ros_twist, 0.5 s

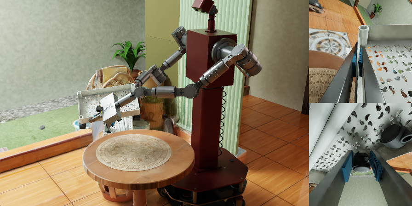R 536 -308 -42, 31 -26 -91, 77 63 8, 31. L 710 60 171, 75 -39 -53, -10 -86 50, 4. Camera 950 1678 847, -32 -88 -34, -94 34 0

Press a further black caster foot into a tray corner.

right_twist: {linear: {x: -0.002, y: 0.002, z: 0.056}, angular: {x: 0.00, y: 0.00, z: 0.00}}
right_gripper: {position: 0.000}
left_twist: {linear: {x: 0.000, y: 0.000, z: 0.000}, angular: {x: 0.00, y: 0.00, z: 0.00}}
left_gripper: {position: 0.000}
